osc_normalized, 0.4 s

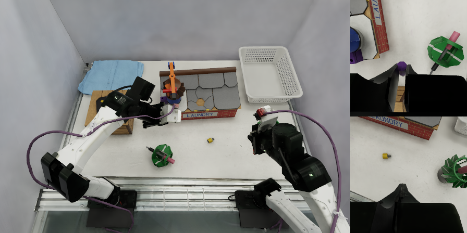R 179 -234 241, 80 30 -53, 36 -93 1, 0. L 251 93 225, 16 -59 -79, -97 7 -25, 13. Camera -157 10 958, 51 3 -86, 1 -100 -4

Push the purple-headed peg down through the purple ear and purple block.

[-0.002, 0.000, 0.003, 0.000, 0.000, 0.000, 1.00, 0.364, 0.155, 0.013, -0.627, 0.024, 0.210, 1.00]
